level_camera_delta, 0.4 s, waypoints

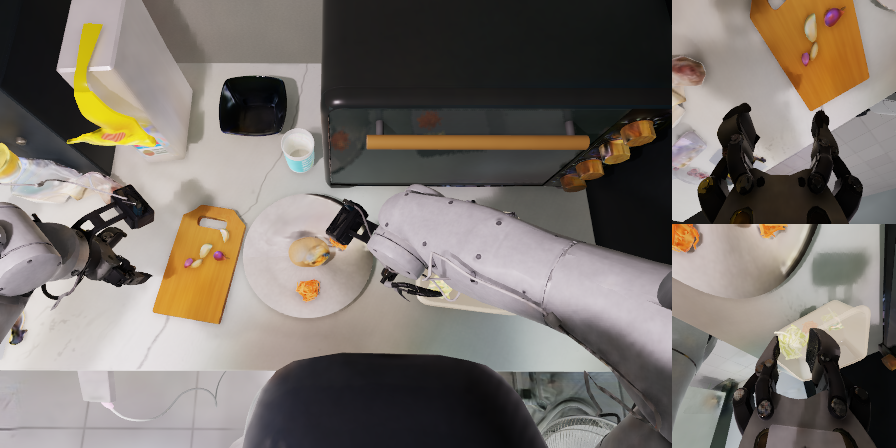R 115 761 170, 7 99 9, 55 -11 82, 38. L -370 767 164, 15 98 15, 70 0 -71, 77. Camera 877, 0 96 29, 100 0 0

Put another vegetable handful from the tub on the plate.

R400550500483527491497 L500501500500499500501
